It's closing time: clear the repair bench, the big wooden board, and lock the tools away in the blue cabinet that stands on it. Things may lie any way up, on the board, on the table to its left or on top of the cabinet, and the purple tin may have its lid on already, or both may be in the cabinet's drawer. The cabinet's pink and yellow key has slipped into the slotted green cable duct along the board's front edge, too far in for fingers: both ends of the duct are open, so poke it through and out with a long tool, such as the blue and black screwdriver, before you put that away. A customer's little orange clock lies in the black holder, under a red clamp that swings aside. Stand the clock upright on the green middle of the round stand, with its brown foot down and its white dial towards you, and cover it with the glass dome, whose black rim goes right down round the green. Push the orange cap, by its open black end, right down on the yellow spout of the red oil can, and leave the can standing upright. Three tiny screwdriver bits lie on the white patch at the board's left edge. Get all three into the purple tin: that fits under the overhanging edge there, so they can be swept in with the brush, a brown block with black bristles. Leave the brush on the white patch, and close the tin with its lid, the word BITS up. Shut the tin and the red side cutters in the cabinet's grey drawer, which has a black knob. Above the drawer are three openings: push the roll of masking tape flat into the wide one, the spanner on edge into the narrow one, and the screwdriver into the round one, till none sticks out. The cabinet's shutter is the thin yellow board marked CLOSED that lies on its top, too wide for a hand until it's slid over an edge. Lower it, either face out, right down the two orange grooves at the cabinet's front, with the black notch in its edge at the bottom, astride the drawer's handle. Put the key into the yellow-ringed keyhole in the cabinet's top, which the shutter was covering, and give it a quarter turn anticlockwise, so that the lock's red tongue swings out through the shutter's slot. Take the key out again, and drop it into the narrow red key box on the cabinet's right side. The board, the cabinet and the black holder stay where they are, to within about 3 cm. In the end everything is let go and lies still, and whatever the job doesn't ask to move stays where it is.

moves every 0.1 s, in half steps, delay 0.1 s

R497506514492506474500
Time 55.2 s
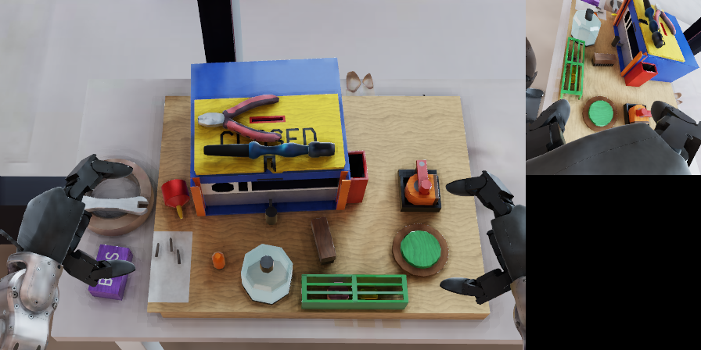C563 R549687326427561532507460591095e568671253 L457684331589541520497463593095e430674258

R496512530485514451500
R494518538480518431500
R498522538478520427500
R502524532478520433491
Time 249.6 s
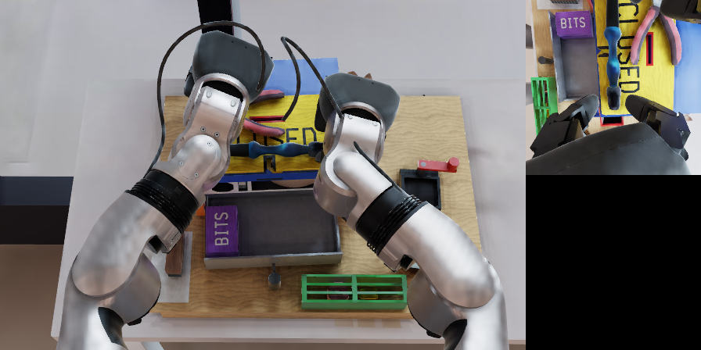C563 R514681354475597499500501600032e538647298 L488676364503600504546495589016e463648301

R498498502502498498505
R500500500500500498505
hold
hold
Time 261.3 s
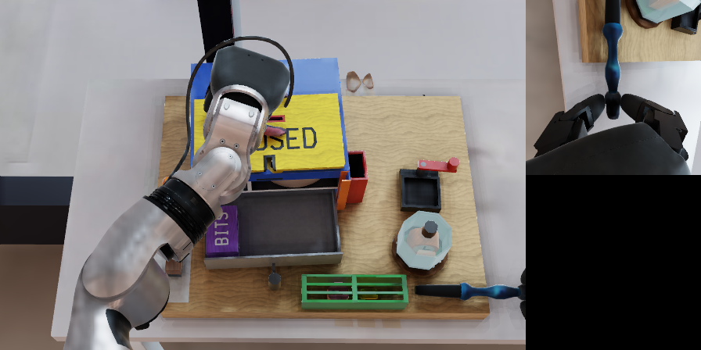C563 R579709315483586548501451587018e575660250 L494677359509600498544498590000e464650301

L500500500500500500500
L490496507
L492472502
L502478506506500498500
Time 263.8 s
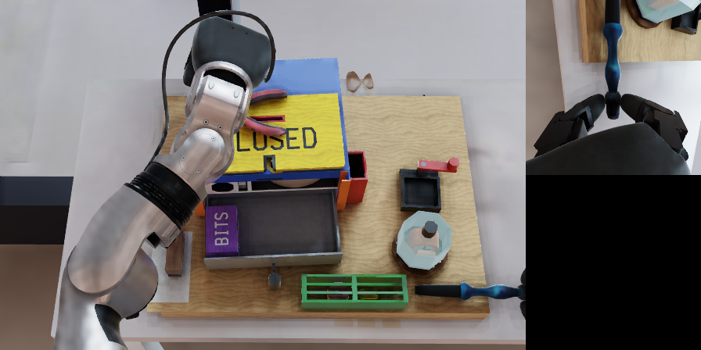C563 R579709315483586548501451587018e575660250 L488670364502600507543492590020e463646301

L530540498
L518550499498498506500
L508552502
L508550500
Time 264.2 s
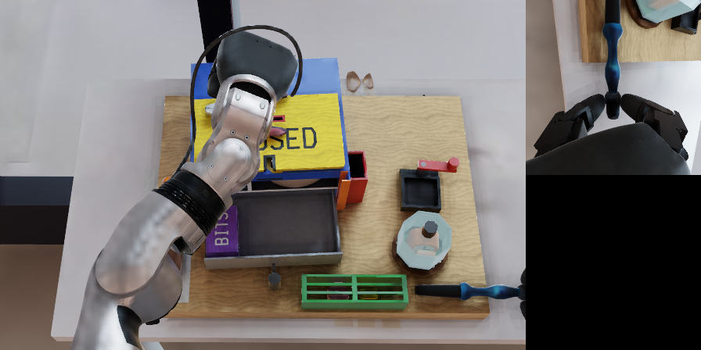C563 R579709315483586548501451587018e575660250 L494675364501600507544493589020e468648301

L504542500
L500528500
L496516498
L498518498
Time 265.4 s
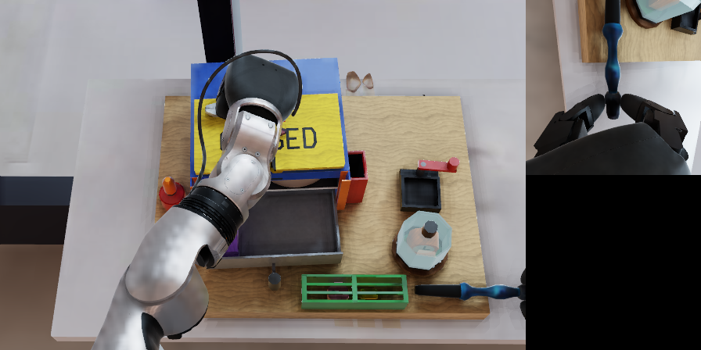C563 R579709315483586548501451587018e575660250 L495686364500600507544493590020e474652299

L500510496496502502496
L502510496
L496512498498500502495
L500506500
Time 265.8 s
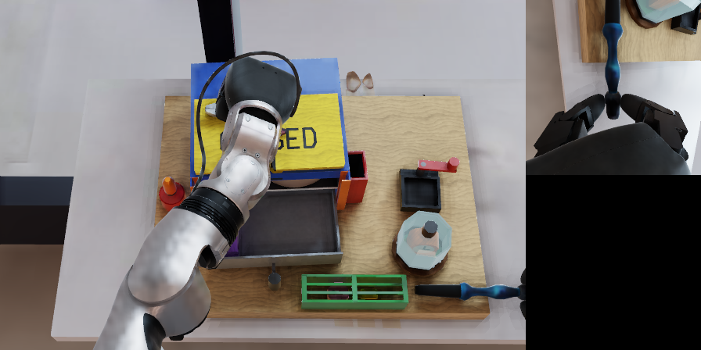C563 R579709315483586548501451587018e575660250 L495687364500600506544495590020e474652299

L502506498
L500504498
L500504498498500500484
L500504498498500500484
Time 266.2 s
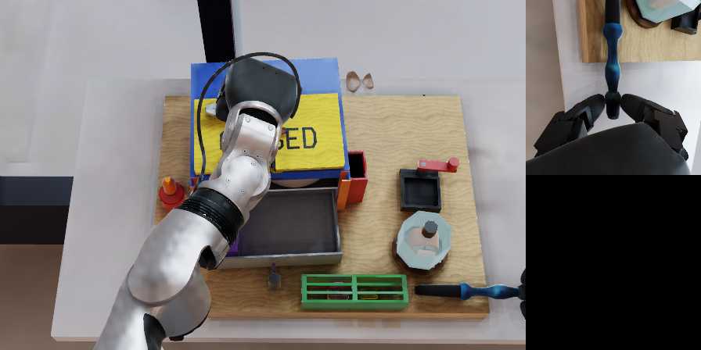C563 R579709315483586548501451587018e575660250 L495687364500600507544494589016e474652299

L498506498498500500490
L498504498498500502490
L500504498498500502490
L498504498
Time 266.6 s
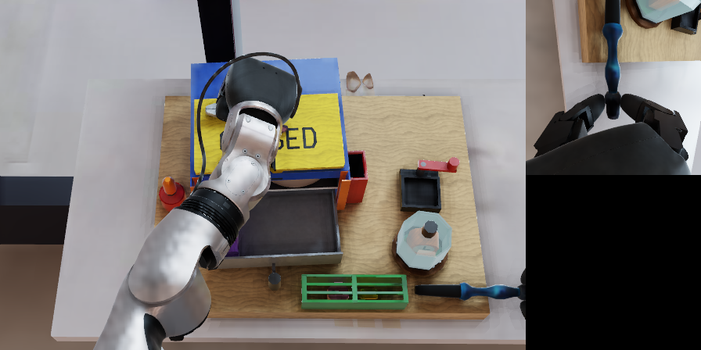C563 R579709315483586548501451587018e575660250 L495687364499600507545494589014e475652299

L498504498
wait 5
L500496500
L500490502
L502484498
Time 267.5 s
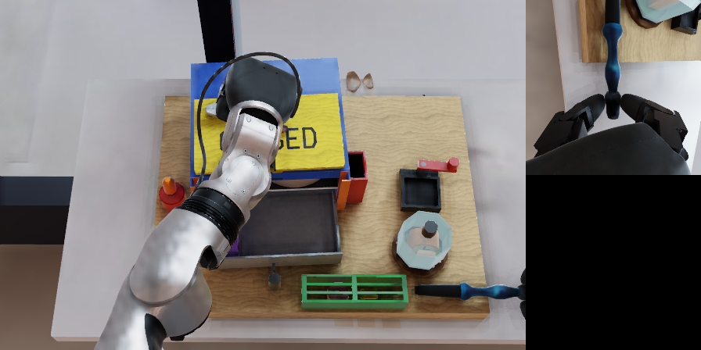C563 R579709315483586548501451587018e575660250 L495687364499600506544495589014e474652299

L502480496502500500490
L507476486506502500490
L511474481508502498490
L513472481508502500490
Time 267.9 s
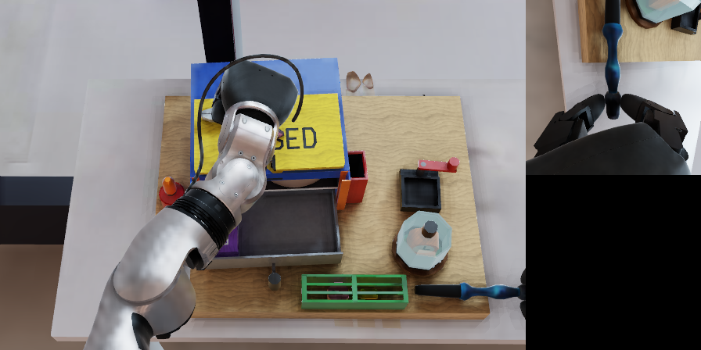C563 R579709315483586548501451587018e575660250 L493687361499600503543498590014e470653300

L515472491510504499490
L508474496510502499490
L504476496510500499490
L504474494508500498490
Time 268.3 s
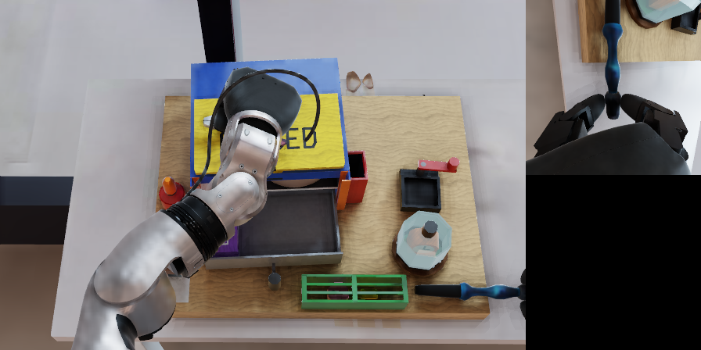C563 R579709315483586548501451587018e575660250 L494685358498600503544498590014e466654300

L506474494508500498490
L504474496510500497490
L504476500510500499490
L504478506510500499490
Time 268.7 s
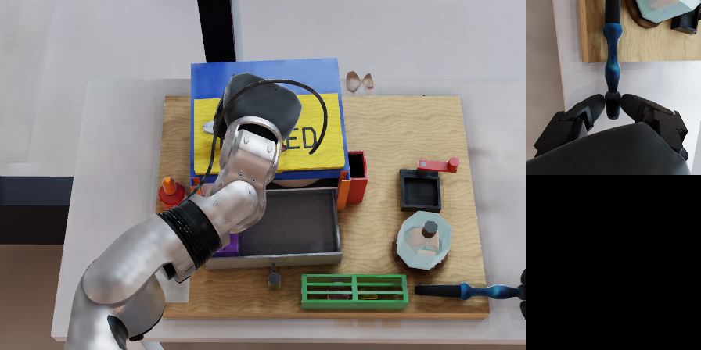C563 R579709315483586548501451587018e575660250 L494684356498600502544499590014e464654300

L504480508510500497490
L505478510510500497490
L505478510510500497490
L505478510510500497490
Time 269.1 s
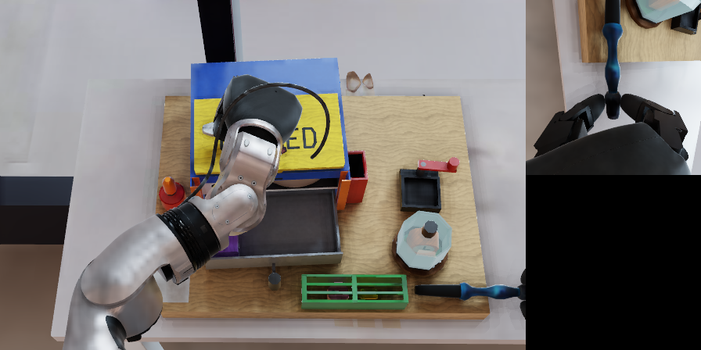C563 R579709315483586548501451587018e575660250 L494684355498600503544498590014e463654299

L505482510508500498490
L504486506506500498490
L502492504
L502496502
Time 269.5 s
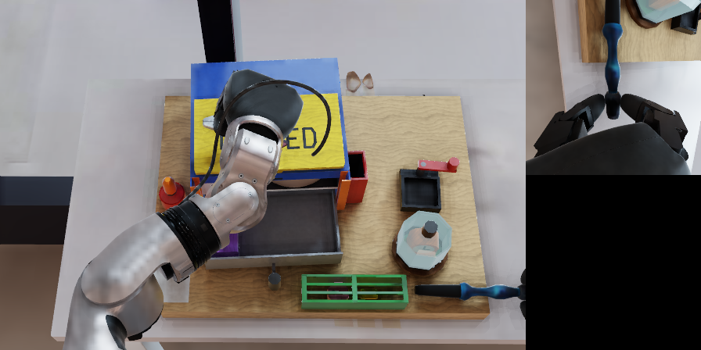C563 R579709315483586548501451587018e575660250 L495682356499600506544495590014e463654300

hold
hold
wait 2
L504498470498504498490
L506496440498506496490
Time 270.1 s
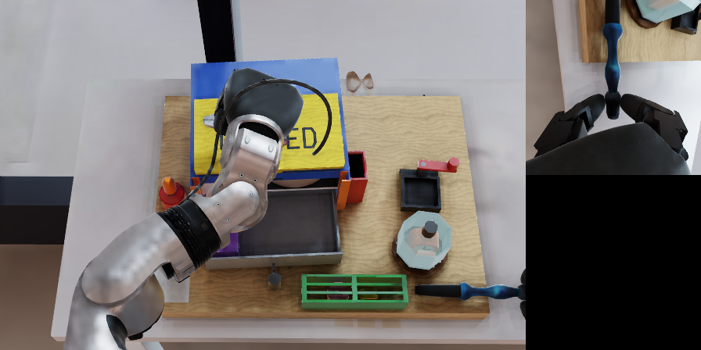C563 R579709315483586548501451587018e575660250 L495682356499600507544495590014e463654300

L507498446498506496490
L514502439498510496490
L510502431496508494490
L503502444496506496490
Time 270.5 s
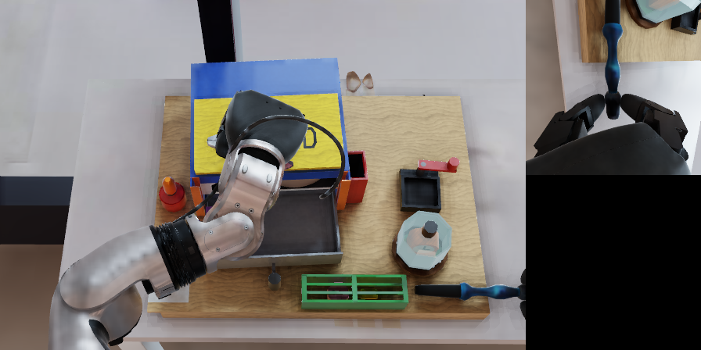C563 R579709315483586548501451587018e575660250 L496681347502600506547494588014e458655298

L514508439496510494490
L514516433494512492490
L509514445496510492490
L515524451493514490490
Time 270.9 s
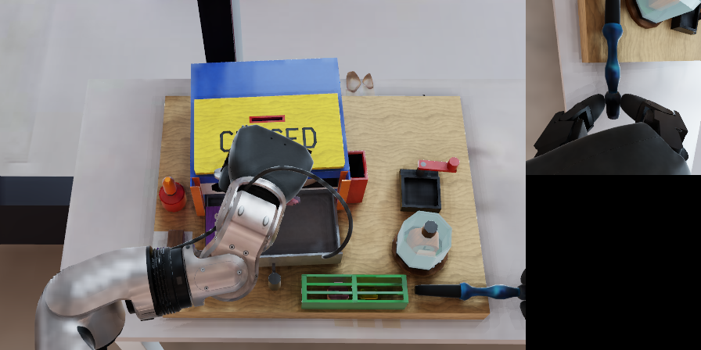C563 R579709315483586548501451587018e575660250 L498682336506600503552495585014e454658297

L521536451491520488490
L516532459491516490490
L515532487493516490490
L515538509493514490490
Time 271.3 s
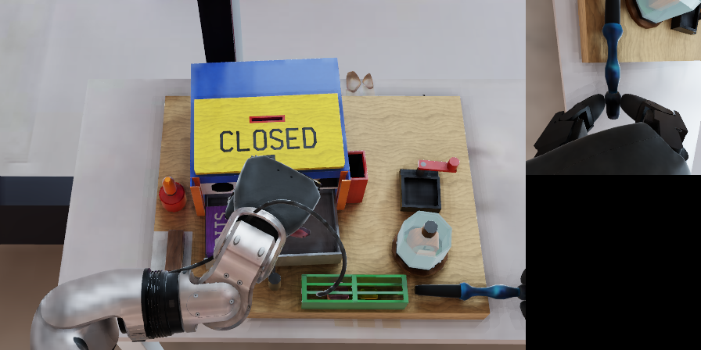C563 R579709315483586548501451587018e575660250 L501686329511599499560494580014e452662294

L513544515489512491490
L513534511492510492490
L508530508492506494490
L504528506494504496490
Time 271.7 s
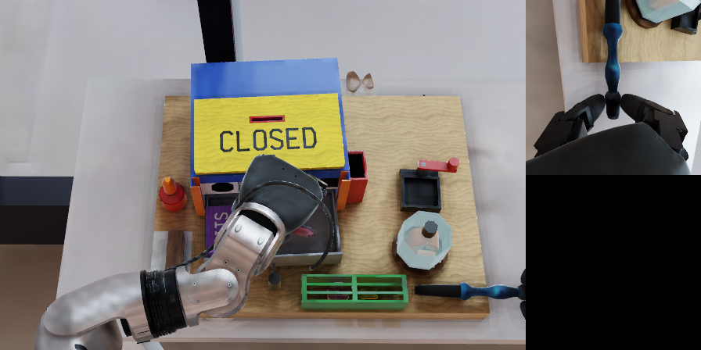C563 R579709315483586548501451587018e575660250 L504692332515599496565493576014e452665293

L504526504494504496490
L502522502494502496490
L504522500494502496490
L504522502494502496490
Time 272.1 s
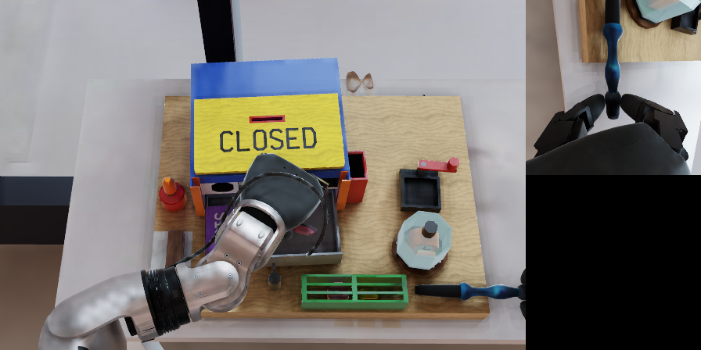C563 R579709315483586548501451587018e575660250 L504695334516599495566493575014e453666293

L504522502494502496490
L502516498494502498490
L502510494494502498490
L502508492
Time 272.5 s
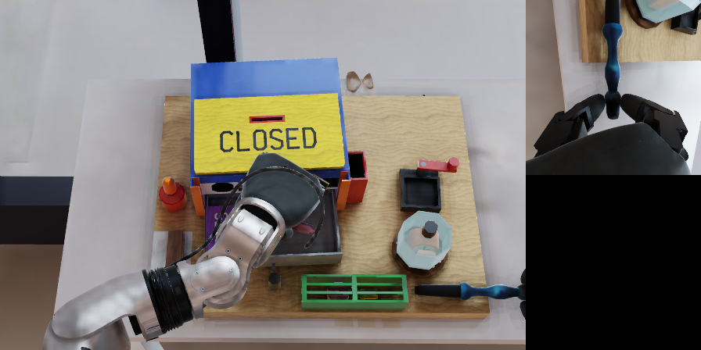C563 R579709315483586548501451587018e575660250 L504697335517598495567493574014e454666293

L502506494
L502506494
L500506494
L500504494
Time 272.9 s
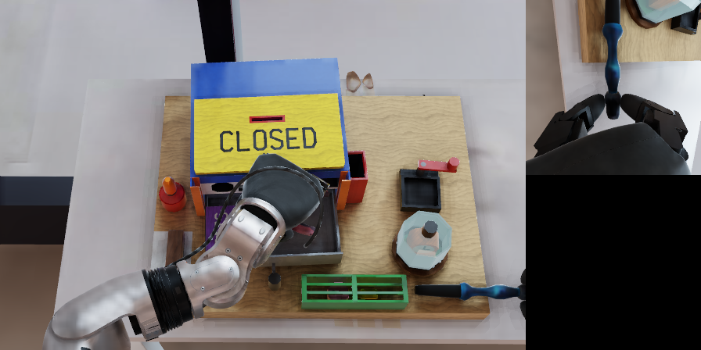C563 R579709315483586548501451587018e575660250 L504697335517598493567493574014e454666293

L502504496
hold
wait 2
L498514500500500498490
L498524500500502496490
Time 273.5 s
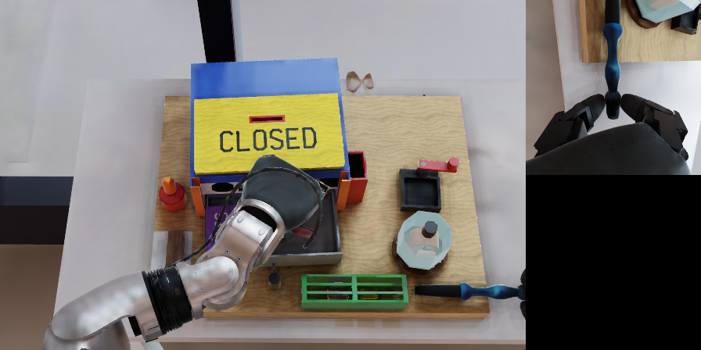C563 R579709315483586548501451587018e575660250 L505698334518598492567494574014e454667292

L498522502
L500518502500502498490
L500516502500502498490
L500518500
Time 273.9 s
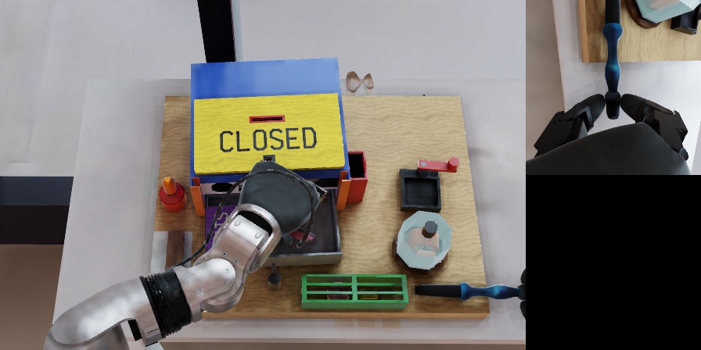C563 R579709315483586548501451587018e575660250 L504702334519598492568493573014e453668291

L500514500498502498490
L500514500
L502516500
L500516500
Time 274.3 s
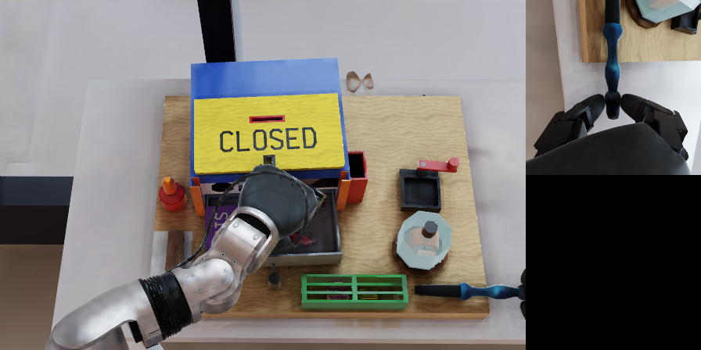C563 R579709315483586548501451587018e575660250 L504705334520597491568492573014e454669291

L500510500
L500508498
L500506498
L500506498
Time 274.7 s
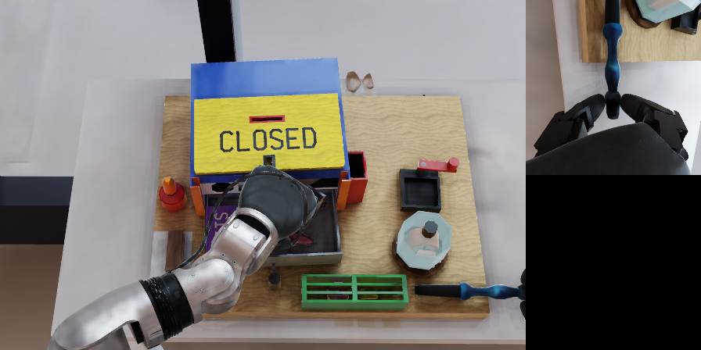C563 R579709315483586548501451587018e575660250 L504705335521597492568492573014e454670290

L500504496
L500504496
L502504496
L502504498
hold
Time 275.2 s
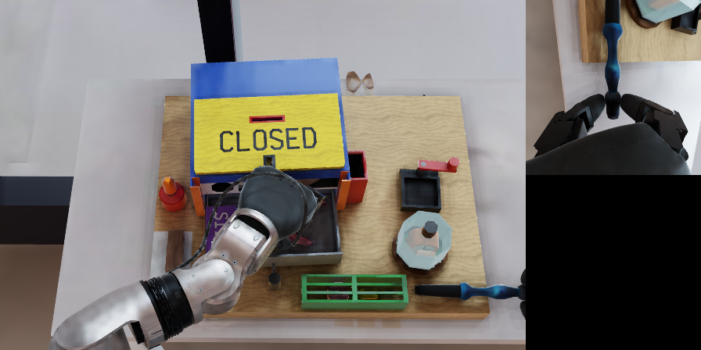C563 R579709315483586548501451587018e575660250 L504706335521597491568492573014e454670290

hold
hold
hold
L500500500500500500514
L500500500500500500512
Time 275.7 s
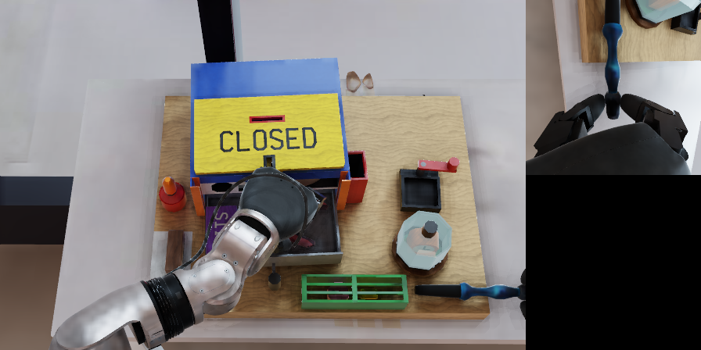C563 R579709315483586548501451587018e575660250 L504706334520598491568492573014e454670290

L500500500500500500509
L500500500500500500506
L500482500500500500506
L500464500500500500505
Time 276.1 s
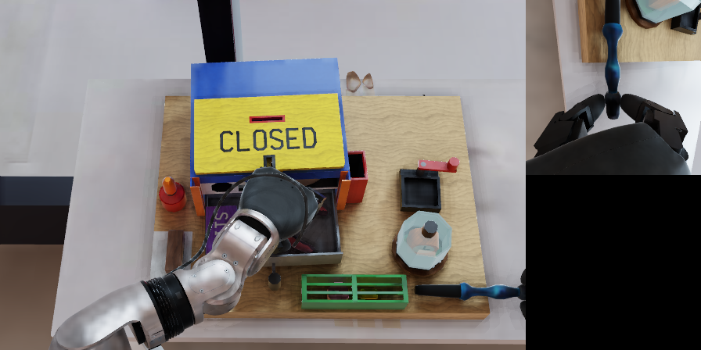C563 R579709315483586548501451587018e575660250 L504706334520598491568493573016e454669290

L500444498504500498505
L498434500506498498505
L483444487528502500505
L469456476550506505505
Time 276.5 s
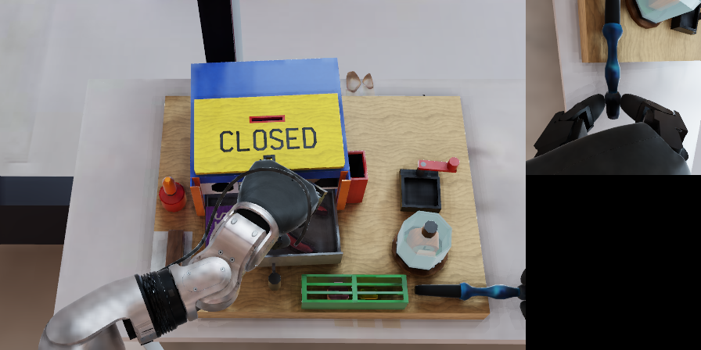C563 R579709315483586548501451587018e575660250 L504698333520598492569492572016e451668291

L464476470567512508505
L474488467571520508505
L486502463566530506491
L491510456565536508491
